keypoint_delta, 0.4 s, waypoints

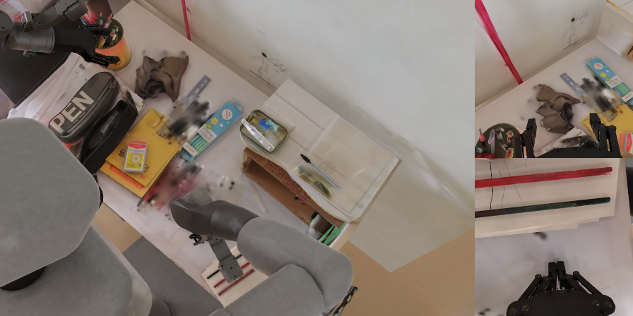R -69 1210 267, 0 100 0, -85 0 -53, 3. L -297 980 668, 76 59 28, 33 1 -94, 72. Camera 1218, 0 93 37, 100 0 0

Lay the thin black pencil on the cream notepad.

R501496501496499497504499502
